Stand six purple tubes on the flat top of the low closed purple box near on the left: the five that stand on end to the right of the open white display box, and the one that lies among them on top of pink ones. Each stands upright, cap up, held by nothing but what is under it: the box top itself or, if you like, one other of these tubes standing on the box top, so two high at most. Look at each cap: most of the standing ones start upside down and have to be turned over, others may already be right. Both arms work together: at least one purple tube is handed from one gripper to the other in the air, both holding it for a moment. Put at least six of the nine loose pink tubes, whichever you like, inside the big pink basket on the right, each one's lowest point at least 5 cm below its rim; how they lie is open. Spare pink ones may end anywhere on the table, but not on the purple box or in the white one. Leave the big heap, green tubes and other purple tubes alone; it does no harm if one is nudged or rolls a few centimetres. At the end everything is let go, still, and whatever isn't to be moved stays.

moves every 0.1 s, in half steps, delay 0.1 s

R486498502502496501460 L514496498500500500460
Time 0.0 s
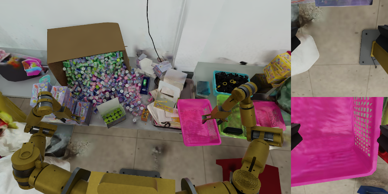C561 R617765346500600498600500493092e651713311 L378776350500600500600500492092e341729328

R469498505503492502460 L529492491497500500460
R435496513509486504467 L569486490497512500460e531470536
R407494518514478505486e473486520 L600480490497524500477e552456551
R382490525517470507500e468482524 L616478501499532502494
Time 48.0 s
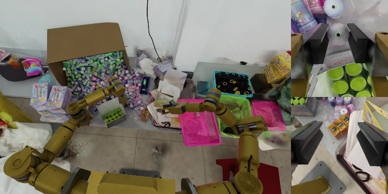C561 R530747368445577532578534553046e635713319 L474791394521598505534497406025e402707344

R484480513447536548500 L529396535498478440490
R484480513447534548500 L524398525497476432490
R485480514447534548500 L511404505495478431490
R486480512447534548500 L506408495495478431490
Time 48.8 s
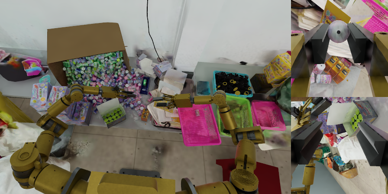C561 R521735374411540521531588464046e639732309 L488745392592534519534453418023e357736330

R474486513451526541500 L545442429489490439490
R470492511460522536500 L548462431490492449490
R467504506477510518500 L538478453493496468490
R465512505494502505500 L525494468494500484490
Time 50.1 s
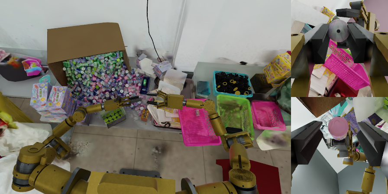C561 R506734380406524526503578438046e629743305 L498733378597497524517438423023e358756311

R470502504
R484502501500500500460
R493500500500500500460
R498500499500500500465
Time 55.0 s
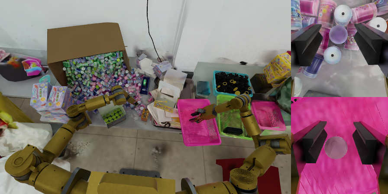C561 R593783364463591515537500593035e663718297 L487795402526593526569500428043e405713342

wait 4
R500488500 L500510500498498499500
R500476500 L498522499
R499450502 L498532499
R498428503 L498536499
R468416504505506503512 L500530497
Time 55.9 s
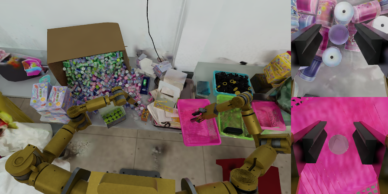C561 R593774363464592514537500593035e662716300 L487800403527593525570499429043e405715342

R439414503507512507512 L498526496
R410430503506512509508 L500514497500498500460
R389442505506516512500 L498506499500498500460
R373452503509516511500 L498502499500500500468
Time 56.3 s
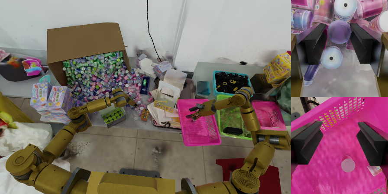C561 R576759364459588522549501587046e655714307 L487804403526593526570500429025e406717341

R370464504509516511500 L498502499500500500475
R366470506509516511500 L501502498498500499475
R364476505511516512500 L500502500498500499476
R377480501510514510500
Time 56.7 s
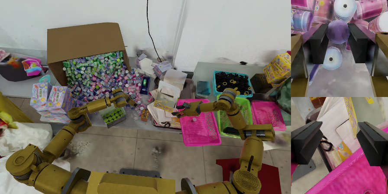C561 R550753366457583535563500578046e641716315 L487804403527593526570499429025e406717341

R396486498509512509500
R426490497507508507500
R455496495504504505500
R481498499
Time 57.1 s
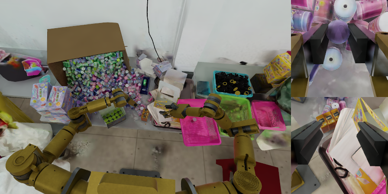C561 R535751366456579542569500572046e629719320 L487804403527593526570499429025e406717341

R494498498e502492501
Re506492502
hold
hold
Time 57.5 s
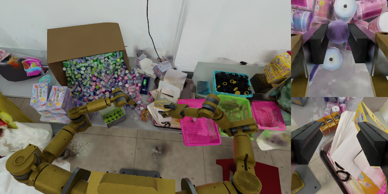C561 R534751366456579543569499573046e627718320 L487804403527593526570499429025e405717341

hold
R488506506502502501500 L498486499
R476512513 L500470500
R449528523504504501500 L498448503502498501490
R430540536508508503500 L497428508502494501490
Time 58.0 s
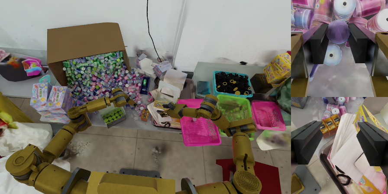C561 R529753371457577546571498570046e623721320 L486800402525593525570500429025e405714342

R408554540508508506500 L474414523503472502490
R396562547508508506500e425540491 L450404536507454505490
R390566545505508506494e416538487 L430400541509444504490
R393564547505508506494 L418404540508438503490
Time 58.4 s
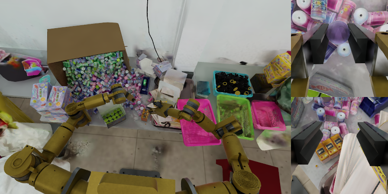C561 R510765383457572555576496564045e608729318 L476782406513593534589504455025e405706344

R391566548504508508495 L405408534509434504490
R392568546504508508500 L400412527510430502490
R395572548504508508500 L395422514509428501490
R397576545503508507500 L392430504508426499490
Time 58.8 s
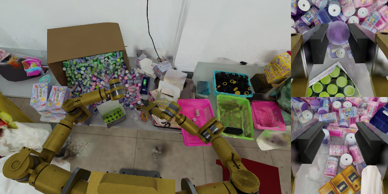C561 R489778396458566562581497559041e590735314 L453765411490591540599507508025e404698346

R428582530501506506500 L394444491507428497490
R446582514499504504500 L388452482505426496490
R476568503 L382462473505426493490
R489544495 L378472465503426492490
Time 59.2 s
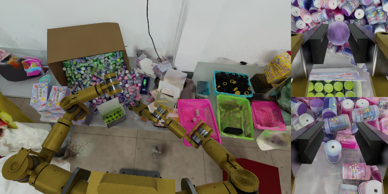C561 R477795400458565563583499556041e578738309 L429756407472590532579503561025e400695347

R498520499 L377486460500430493490
R501506498 L377496455499432492490
L377512455499436492490
L379526456496440492490
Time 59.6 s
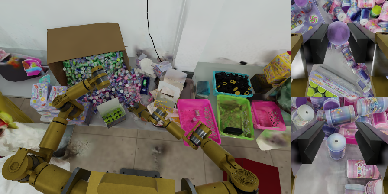C561 R477797400458565563583499556041e577738308 L403754398464592517538498592025e389697349

L406538470496456495490
L431546483497474498490
L464544492498488499490
L488538496
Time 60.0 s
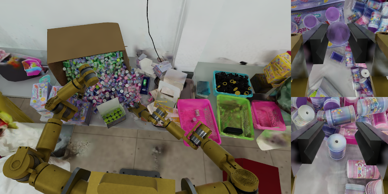C561 R477797400458565563583499556041e577738308 L388762393465593506516500599025e379703348

L497520498
L498506499e493494500
Le494490501
L496496502
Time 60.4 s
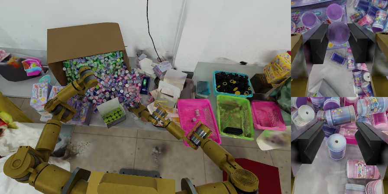C561 R477797400458565563583499556041e577738308 L389766392465594505516500599025e377705348

L499496502
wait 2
R497510498 L502510501
R496520495 L500522503
R497530493502498501500 L502540501
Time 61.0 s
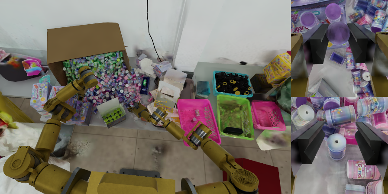C561 R477798400458565564583499556041e577739307 L389767393466594506516499599025e376706348

R496536495 L500556500
R501534496 L497548498
R502526497 L498534496
R500512500498500499460 L500526497
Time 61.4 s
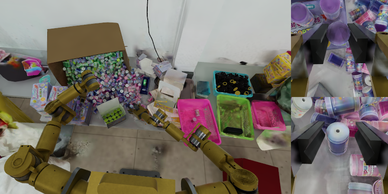C561 R477804400457564564583500556041e577741306 L390775394466594506516499599025e376710347

R498504499498500499460 L500522497
R498500499500500500472 L497512498499500502515
R500500500500500500473 L497506498499500502515
R500500500500500500474 L501502498500500500513
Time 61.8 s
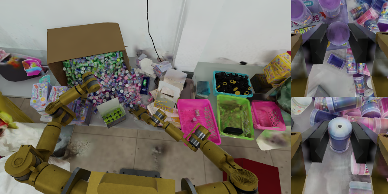C561 R477805400458565563583499556027e576741305 L389778394465594506516499599035e375712346

R500500500500500500474
hold
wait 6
R500486500 L500488500
R500474500 L503474500
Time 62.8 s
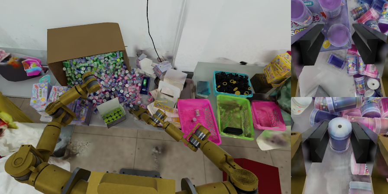C561 R477804399458565563583499556027e577740306 L389778393465593506516500599038e375711346

R499448502500502503490 L512452501500514497510
R499430502497502505490 L519432501502528494510
R494416491481512523490 L530432502502548487507
R492408484468524541490 L539440503501566481500
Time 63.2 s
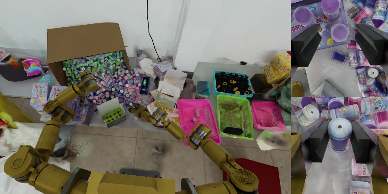C561 R476792398455566561585509552026e578739308 L393767393471595512537499593047e372708347

R489414478463528550490 L543452501501568478500
R488424472459530552490 L547460499500566476500
R489432470458528553490 L551464497501566471500
R486436471459528554490 L552466495501564467500
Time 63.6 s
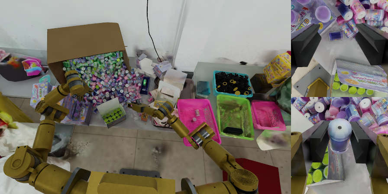C561 R472774392442563552580555524026e580741307 L404759392498598520578489561047e362706345

R491442471461528556490 L555466492504560463500
R488444469461524556490 L555468488505560462500
R489446470460522557490 L558470484507558459500
R489444470460522557490 L560470481511554456500
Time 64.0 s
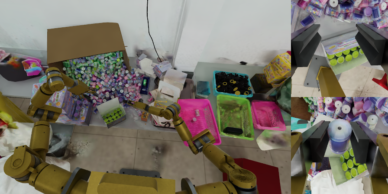C561 R470761386427549548551585489026e580749300 L418751389535592517591463517047e351710341

R489444470460522557490 L561468477517552455500
R488440469458520559490 L561466472519550452500
R488452472464514551490 L563464466525548454500
R492460477470512542490 L565464463528546456500
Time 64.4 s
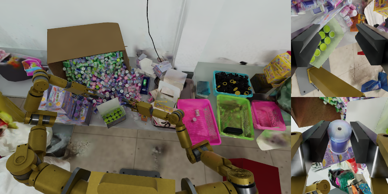C561 R467748380417530547510591459026e578757289 L433742384569572509572435474047e344720335

R494474484480508528490e500516473 L568466460530546460500
R495488489488504516490e510508490 L570468459532544461500
R501498498495500507490 L562482468528534471500
L552500478522524479500
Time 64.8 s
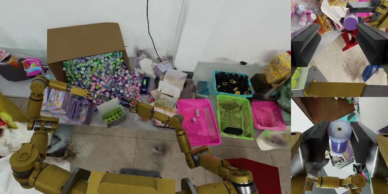C561 R466744378415522548494586449026e577759284 L447736376586551499539432439047e345730330

L544508487511514488500
L532516493
L517508497
L507502497
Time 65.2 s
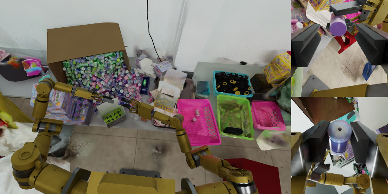C561 R466744378415522547494586449026e578760284 L453736374589545496531433433047e348734329

hold
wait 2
L511508498
L522516496
L535522493
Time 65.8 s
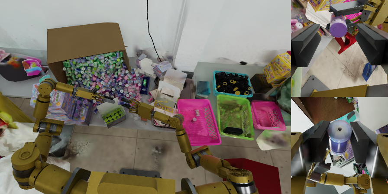C561 R466744378415522547494586449026e578760284 L456738374589545496531433433047e350735329

L541522494
L533518494
L526514494
L514508498500500500460
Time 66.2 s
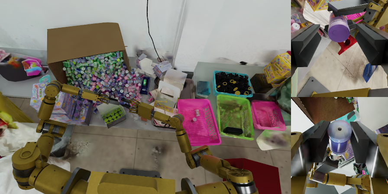C561 R466744378415522547494586449026e578760284 L462742374589545496531433433047e353738329

L504504498500500500460
L501500498500500500465
L500500500500500500475
L500500500500500500475
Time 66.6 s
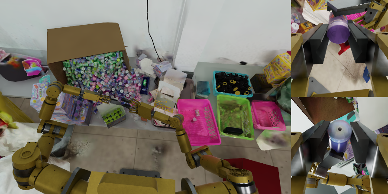C561 R466744378415523547495586449026e578760284 L463742374589545497532433433025e353738329

L500500500500500500476
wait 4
R500500500500500500526
R500500500500500500526
R500500500500500500523
R500500500500500500506
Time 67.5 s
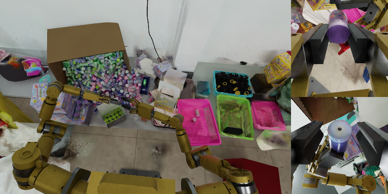C561 R466744378415523547494586449050e578760284 L463742374589545497532433433025e353738329

hold
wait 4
R512498494 L487494501
R524494487 L474486502
R543494481504498491500 L439478503503504517490
